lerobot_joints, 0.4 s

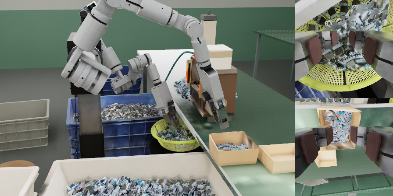R joints 56 83 -86 -78 -3 -48 -2, 592 -518 173, 34 8 -94, -1 100 8, 51. L joints -119 -112 160 -96 -5 108 -46, 497 -51 -63, 35 -21 -91, -53 -85 -1, 39. Camera 84 -1769 769, 13 93 -34, 99 -14 0
{"right_j1.pos": 56.0, "right_j2.pos": 83.3, "right_j3.pos": -86.3, "right_j4.pos": -78.2, "right_j5.pos": -2.9, "right_j6.pos": -48.0, "right_j7.pos": -2.4, "right_grip.pos": 50, "left_j1.pos": -119.1, "left_j2.pos": -111.9, "left_j3.pos": 160.4, "left_j4.pos": -96.5, "left_j5.pos": -4.7, "left_j6.pos": 108.3, "left_j7.pos": -45.9, "left_grip.pos": 39}

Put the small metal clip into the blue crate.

{"right_j1.pos": 56.0, "right_j2.pos": 83.3, "right_j3.pos": -86.3, "right_j4.pos": -78.2, "right_j5.pos": -2.9, "right_j6.pos": -48.0, "right_j7.pos": -2.4, "right_grip.pos": 52, "left_j1.pos": -119.1, "left_j2.pos": -111.9, "left_j3.pos": 160.4, "left_j4.pos": -96.5, "left_j5.pos": -4.7, "left_j6.pos": 108.3, "left_j7.pos": -45.9, "left_grip.pos": 38}
